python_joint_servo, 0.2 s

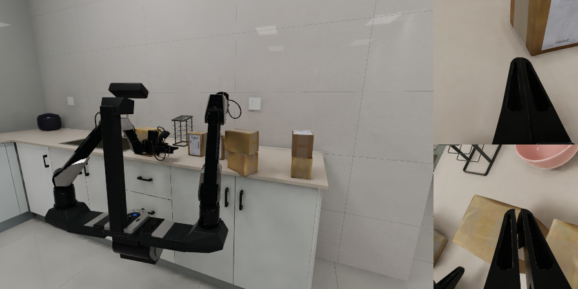R joints 6 115 -108 18 21 23, 522 -229 224, 80 45 -39, 22 -83 -51, 0. L joints -41 130 -63 -60 12 2, 454 -18 58, 86 -49 -15, -50 -87 -2, 0. Camera -737 -523 371, 95 20 -22, 21 -98 0
right.servo_j([0.105, 2.011, -1.879, 0.313, 0.367, 0.401])
right.gripper.move(0.000)
left.servo_j([-0.713, 2.273, -1.099, -1.054, 0.215, 0.028])
left.gripper.move(0.000)

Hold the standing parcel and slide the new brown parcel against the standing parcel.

right.servo_j([0.095, 1.971, -1.812, 0.312, 0.314, 0.288])
left.servo_j([-0.648, 2.311, -1.281, -0.854, 0.103, 0.025])
